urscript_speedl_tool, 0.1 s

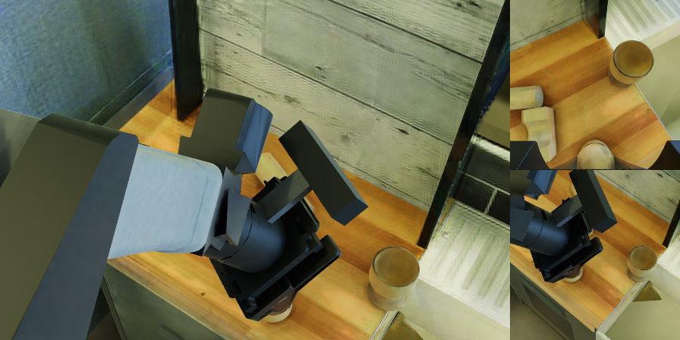R 15 597 320, 51 82 25, 44 0 -90, 37. Camera 633, 0 79 62, 100 0 0

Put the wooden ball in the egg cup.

speedl(in_tool([0.060, -0.007, -0.070, 0.00, 0.00, 0.00]), a=5)
rq_move(160)
